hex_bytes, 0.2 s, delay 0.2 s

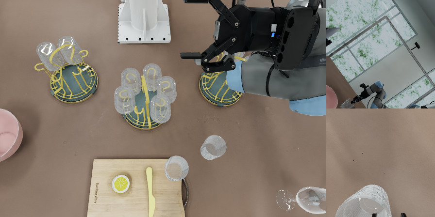R -814 722 387, 5 100 -3, -89 6 45, 37. L 50 273 272, -100 1 -5, -3 -82 57, 88. Camera 815, 6 91 41, 100 -7 0

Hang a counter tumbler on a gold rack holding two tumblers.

7FF80681D810800803FFD800800800800800800007
